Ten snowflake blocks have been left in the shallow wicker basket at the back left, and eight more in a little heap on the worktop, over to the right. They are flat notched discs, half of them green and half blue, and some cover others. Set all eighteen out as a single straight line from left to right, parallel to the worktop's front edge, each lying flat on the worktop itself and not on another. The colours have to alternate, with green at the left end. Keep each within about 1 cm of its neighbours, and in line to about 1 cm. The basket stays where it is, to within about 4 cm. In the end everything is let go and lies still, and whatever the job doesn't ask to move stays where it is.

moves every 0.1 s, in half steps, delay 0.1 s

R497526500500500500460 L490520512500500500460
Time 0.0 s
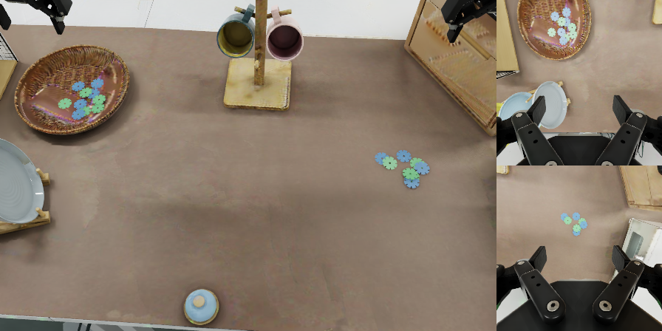C559 R591634386497600504600503506087e596586266 L412629393495600504599505489088e410586274

R494552501500500500460 L480542525500500500460
R492574501500488500460 L468562539500508500460
R491584498500474500474 L461576548500518500472
R491572495501470498490 L463568545500520500487
R491568495501466498500 L466566545500524497500
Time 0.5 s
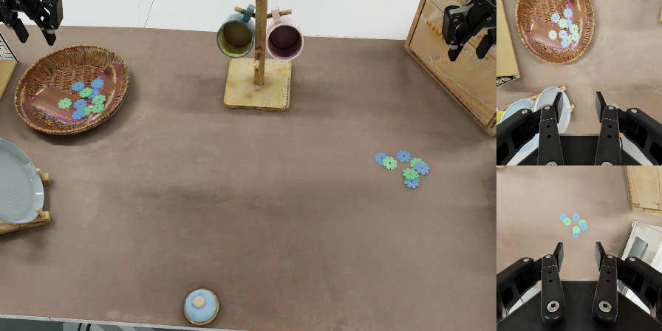C559 R590645387497600503599503513044e596586266 L407639399495600503599505484044e409587278

R489568494501462498500 L466566545500526497500
R492560494501464498500 L471556541501524496500
R492566494501462498500 L472562544501524496500
R492570494501460498500 L470566546501526496500
R493564496501464498500 L473558542501524496500
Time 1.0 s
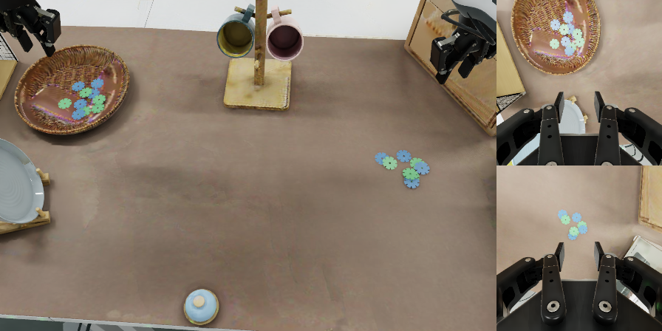C559 R589659387497600501593503537044e595586266 L400653406496600502595505468044e408590285

R493566496501462498500 L472562544501526496500
R491570498504460498500 L469566547501528496500
R494562498504462498500 L472558544501524496500
R494566498503462497500 L470560546501524496500
R494568498501460498500 L469562550501526496500
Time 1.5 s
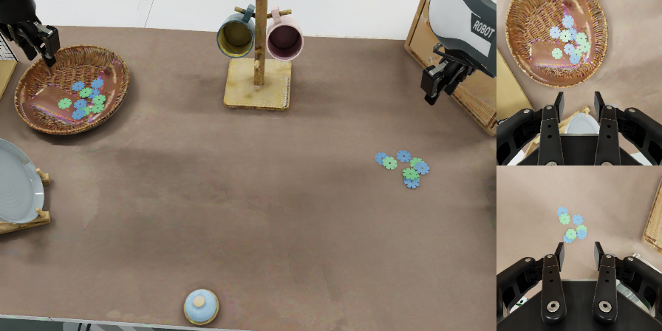C559 R587671387497600501582502557044e595587268 L394666413497600501589503454044e407593292

R494562498501464498500 L472554550501524496500
R496566499503462497500 L471558554500526497500
R494568501503460497500 L469562557500526497500
R496562499503462497500 L473554555501524496500
R497564500501460496500 L471560557501524496500
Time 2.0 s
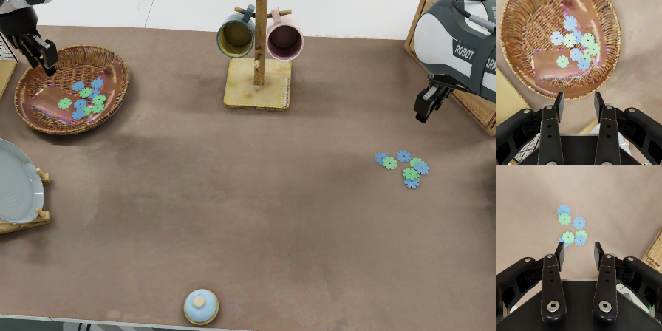C559 R586684386497600499567502574044e595588271 L389678419498600500581502441044e405598301

R498568499501458496500 L470562558501526496500
R500562500503462497500 L474556554501524496500
R500566500503462497500 L480566546501526496500
R502568501503460497500 L487572541501528496500
R502560501503464497500 L493566533501524496500
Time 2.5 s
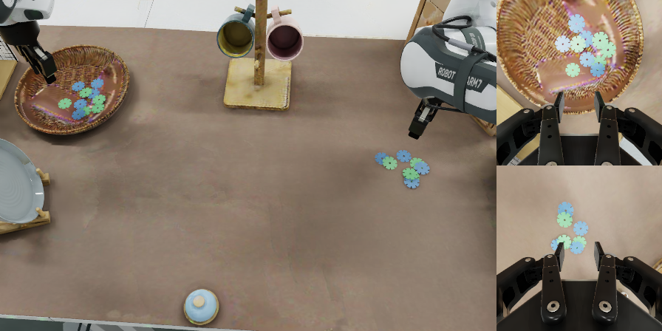C559 R585696386498600499549502587044e595590275 L384692425498600499570500429044e402605308

R503556503503466497500 L497562526501522496500
R504548501503470497500 L501554521501520496500
R504540501503472497500 L502544517503518497500
R504534501503476497500 L501536514503516497500
R506526502503480497500 L502530510503512497500
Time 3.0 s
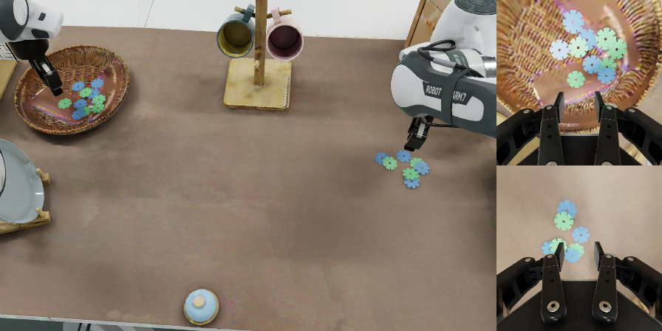C559 R585705386499600498535502594044e594591278 L383702427499600498563499422044e401608312

R506522502504484498500 L502524507503510497500
R506514502503488500500 L502516507503508497500
R506514499503490500500 L502516504503506497500
R506514499503492500500 L502516504
R504518501 L502518504
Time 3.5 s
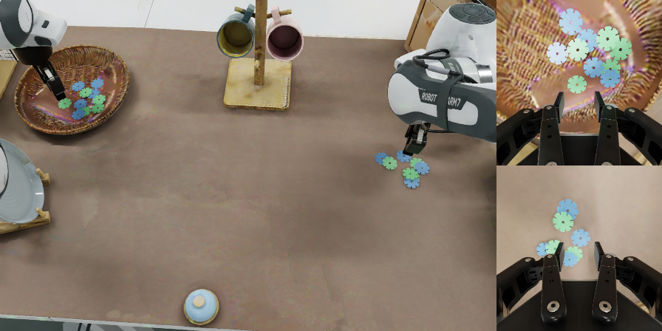C559 R585708386499600498529502596044e594592279 L383706428499600498560499420044e401610314

R504520501 L502520504
R504514501 L503514503
R504508501 L503508503
R506502502 L503502503
R506500502 L502500504
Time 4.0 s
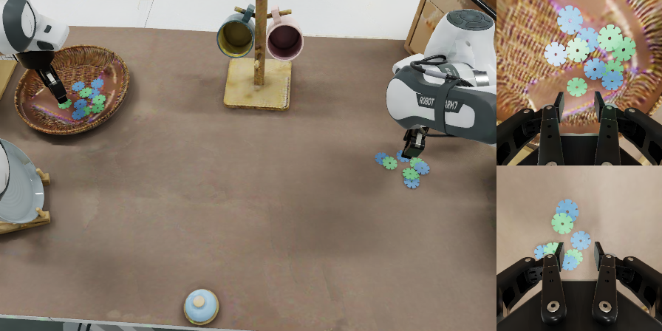C559 R585710386499600498529502596044e595592280 L383708428499600498560499420044e401610314

R506500502 L502500504
R506500499
hold
hold
hold
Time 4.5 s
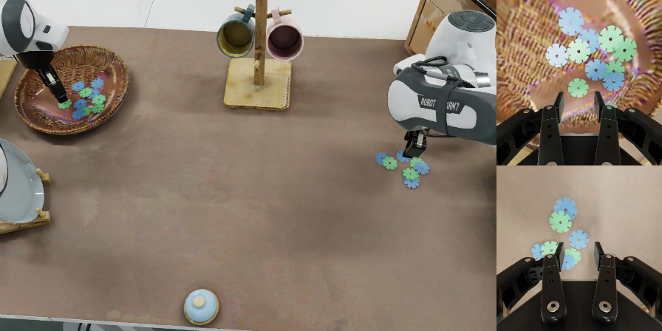C559 R586711387500600499527501596044e595592280 L383708428500600499559499419044e400610314

hold
hold
hold
hold
hold
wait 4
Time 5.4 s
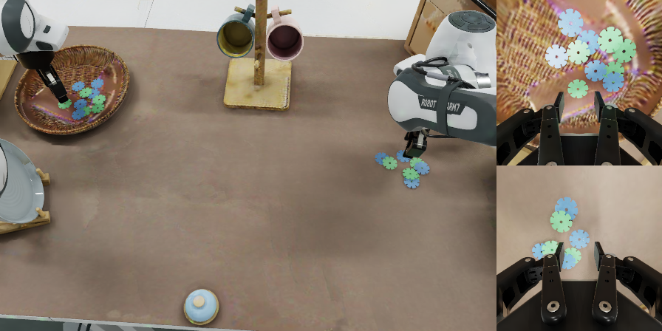C559 R586711386500600500527500596044e595592280 L383709428500600499559499419044e400610314

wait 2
R499514502 L500512500500502500500
R499524502 L500522500500504500500
R497532503 L500530500500506500500
R498534506 L499532502500506500500
R498530509 L499528504
R498528509 L499526507500506500500
R497528510 L498526509500508500500
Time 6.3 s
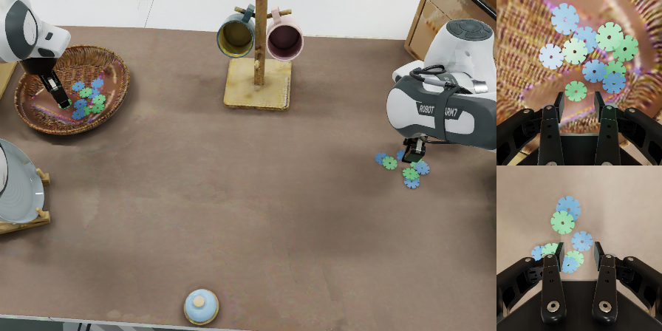C559 R586715385500600500527500596044e595593281 L383713427500600499556499417044e400611314

R497526510 L498524509500508500500
R497524510 L498522509500510500500
R497522510 L496520507502512501500
R498520509 L496518507502514501500
R498518509 L496516507502514501500
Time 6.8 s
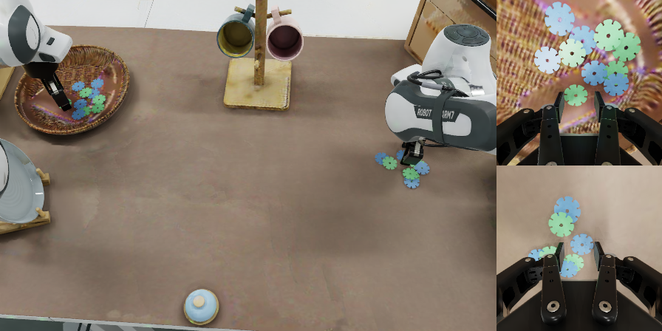C559 R586717385500600500527501596044e595593282 L384715428501600500550499414044e400611315

R498516509 L496514507499510502500
R498514509 L495512506499506502500
R497514510 L494510508
R497512510 L494510508
R498510509 L495508509
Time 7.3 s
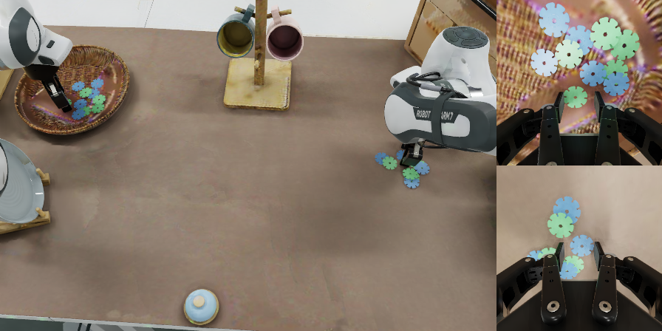C559 R586718386500600500527500596044e595594282 L384716427501600499548499412044e400612315

R498506509 L495508509
R498502509 L495504509
R498502509 L495504506
R498502509 L496504505
R498502509 L499504502
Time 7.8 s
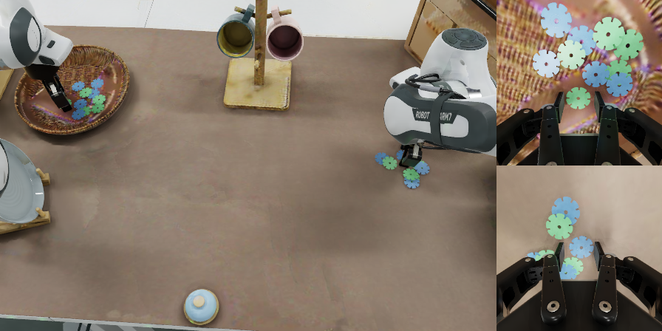C559 R585719386500600500527500596044e595594283 L383716429500600500547500412044e399612316

R498502506 L498504499
L500504497
L501504496
L501504496
L501504496
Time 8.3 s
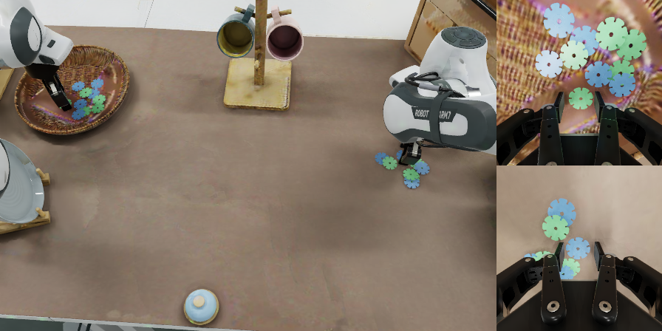C559 R585719387500600500527500596044e595594284 L383716429500600500547500412044e399613316

L501504496
L501504496
L501504496
L501504496
L501504496
L501504496
R500506497 L501504496
R500508497 L501504496
R500508497 L501504496
R500508497 L501504496
R500508497 L501504496
R500508497 L501504496
R500508497 L501504496
R500508497 L501504496
R500508497 L501504496
R500508497 L501504496
R500508497 L501504496
R500508497 L501504496
R500508497 L501504496
R500508497 L501504496
R500508497 L501504496
R500508497498502499460 L501504496500500500460
R500508497498502499460 L501504496500500500460
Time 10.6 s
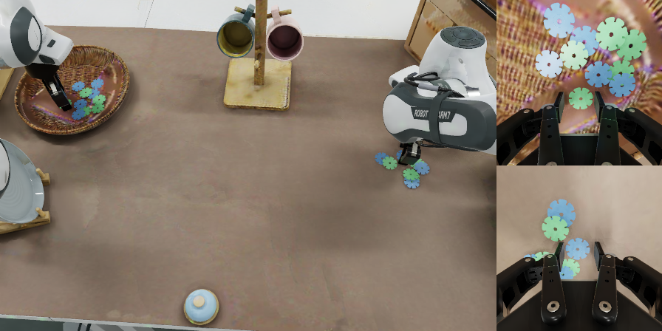C559 R585719387500600500528500596043e595595284 L383716429500600500547500412044e399613316

R500510497498500499460 L501504496500500500460
R502506494498500499468 L502506494498500499469
R504506495498500499468 L502506494498500499469
R505506494497500500468 L502506494498500499469
R504506495 L502506494
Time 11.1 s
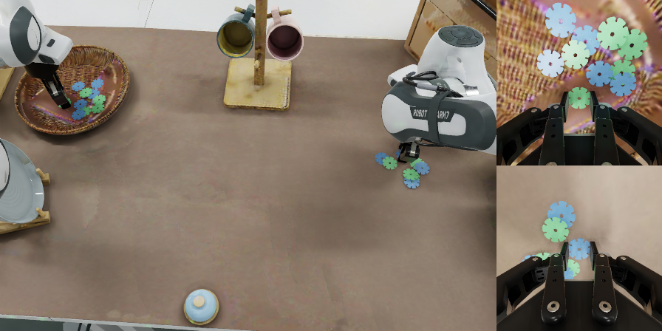C559 R585718387500600500528500596032e595595284 L383716429500600500547500412031e399613316

R504506495 L502506494
R504506495 L502506494
R504506495 L502506494
R504492493 L502492494
R504478493 L502478494
R504448493 L502446494
R504420495 L504412495
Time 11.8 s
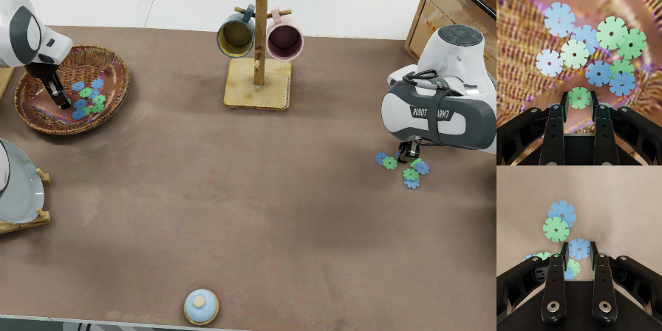C559 R585718387500600498528502596032e595594284 L383716428500600498547498412031e399613316

R503422497 L502414501
R503434497 L503424503
R502454494 L502444501
R501468493 L503458500
R501474493 L503464500
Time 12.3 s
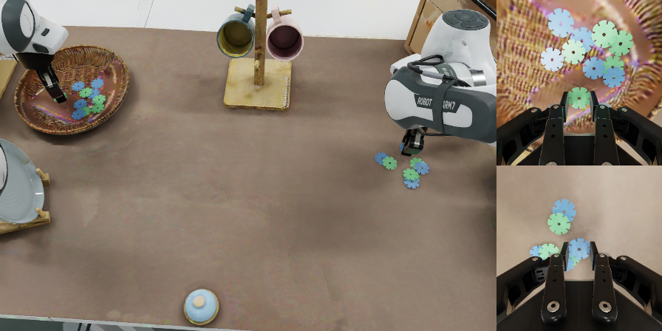C559 R585712387501600498528502596032e595593281 L383709428500600497547497412031e399612315

R501474493 L503464500
R501476493 L503468500
R501480493 L503474497
R499488494 L501486496
R499498494 L501498496
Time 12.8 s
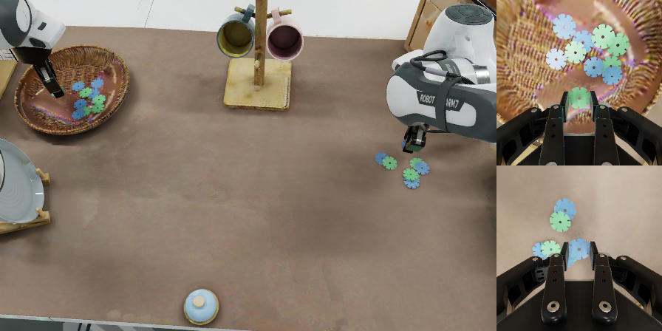C559 R585708387501600499528501596032e595592280 L383704429500600500547500412031e399610314

R499504494 L501506496
R501506496 L503508497
R501504498 L501506498
hold
R499500504
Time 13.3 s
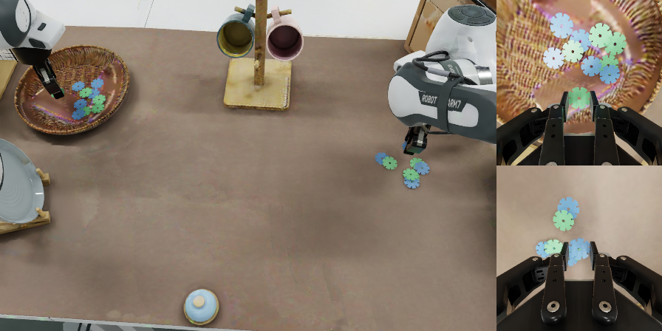C559 R585708386500600498528502596032e595592279 L383705428500600498547499412031e400610313

R499500504 L500500503
R499500504 L502500504
R499500504 L502500504
R499500504 L502500504
R499500504 L500500503
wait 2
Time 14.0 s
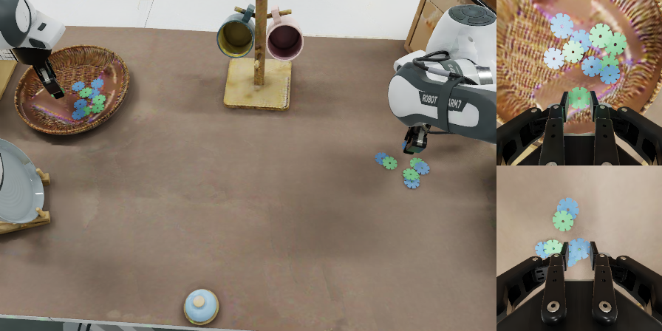C559 R585708386500600499528501596032e595592279 L383705428500600499547499412031e400610313

hold
hold
R474502494 L513500477
R450504488 L524498455
R424504482 L537498432
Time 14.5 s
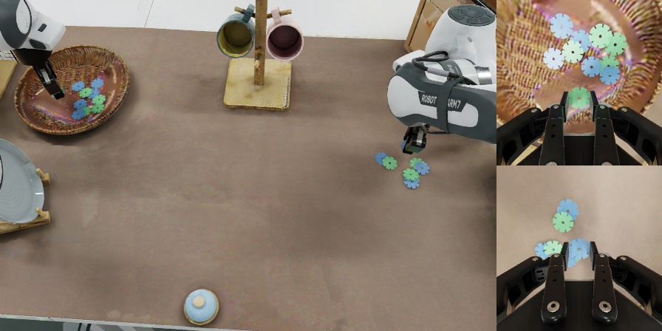C559 R583708386499600499527501596032e594592279 L384705427500600499547499412031e400608311

R409504475 L545494417500504500490
R406502472 L545492410
R406502472 L546492406502506501490
R411502473503506497490 L545494405502506501490
R415502474503506497490 L543494406502508501490
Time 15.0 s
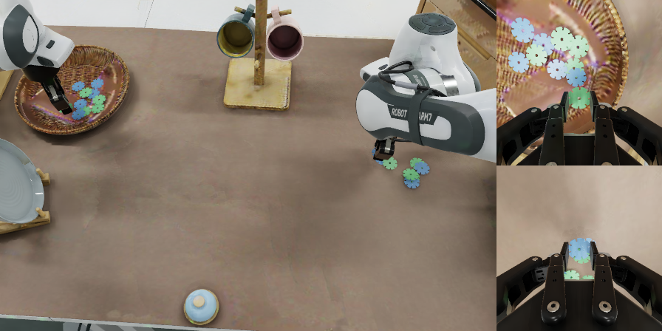C559 R565709382499600499526502597032e591592278 L392705413501600499545499410031e403599301

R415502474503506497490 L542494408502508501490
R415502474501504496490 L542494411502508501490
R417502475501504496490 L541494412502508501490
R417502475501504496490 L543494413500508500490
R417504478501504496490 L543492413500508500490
